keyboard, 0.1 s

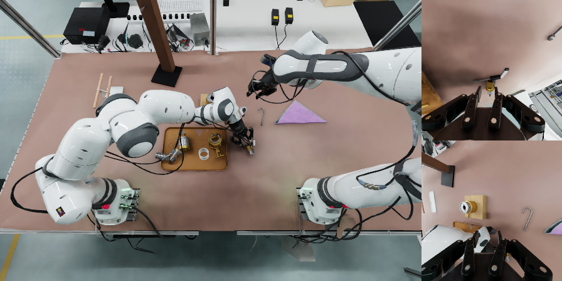R 205 712 507, -41 91 -1, 91 41 1, 50. L 193 896 307, 46 69 -56, 89 -32 33, 36. Camera 935, -1 94 35, 100 1 0

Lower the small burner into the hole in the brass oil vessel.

R> x1 L> f2
